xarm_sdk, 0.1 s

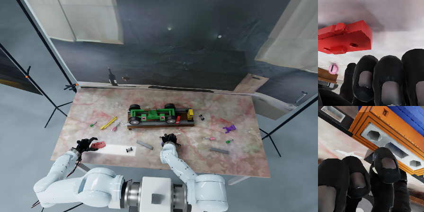R 396 -54 19, 10 24 -97, -93 36 0, 51, tips -44 -109 201, -17 -172 196, -7 -127 125, 12 -123 117, 18 -112 91. L 340 482 21, 19 -68 -71, 97 26 0, 62, tips -33 109 216, -8 178 210, 4 121 123, 13 120 110, 28 119 94. Camera -91 -23 1274, 54 3 -84, 5 -100 0
right.set_servo_cartesian([395.7, -53.8, 19.4, -179.9, 15.1, -111.0])
right.set_gripper_position(451)
right.move_thumb(-44.1, -109.4, 200.9)
right.move_index(-17.0, -172.2, 195.5)
right.move_middle(-6.5, -127.1, 124.5)
right.move_ring(12.3, -123.0, 116.7)
right.move_little(18.3, -112.1, 91.2)
left.set_servo_cartesian([339.8, 481.9, 21.0, 179.8, 45.0, 105.0])
left.set_gripper_position(590)
left.move_thumb(-32.7, 109.5, 215.5)
left.move_index(-8.4, 177.8, 210.4)
left.move_middle(4.2, 120.8, 123.3)
left.move_ring(12.6, 119.8, 109.9)
left.move_little(28.5, 118.7, 94.2)

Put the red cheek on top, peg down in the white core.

right.set_servo_cartesian([395.6, -53.7, 19.4, -179.8, 15.1, -110.9])
right.set_gripper_position(475)
right.move_thumb(-43.9, -109.4, 200.9)
right.move_index(-16.9, -172.1, 195.5)
left.set_servo_cartesian([342.0, 478.3, 8.4, 179.8, 44.9, 105.1])
left.set_gripper_position(608)
left.move_little(28.4, 118.7, 94.2)
